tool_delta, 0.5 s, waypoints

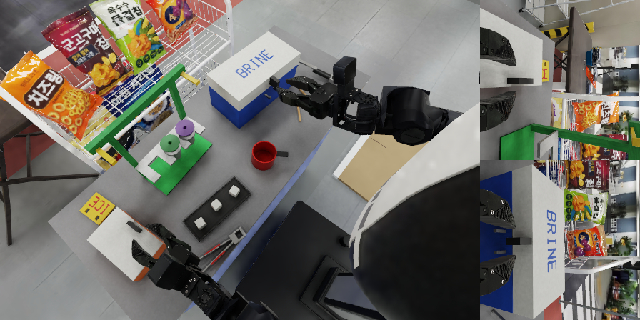R 129 562 505, -65 34 68, 72 0 69, 40. L -244 628 86, -78 35 53, 56 0 83, 41. Camera 704, 0 91 42, 100 0 0

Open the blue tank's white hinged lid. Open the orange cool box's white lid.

R499500529501500500468 L501503532499501501466
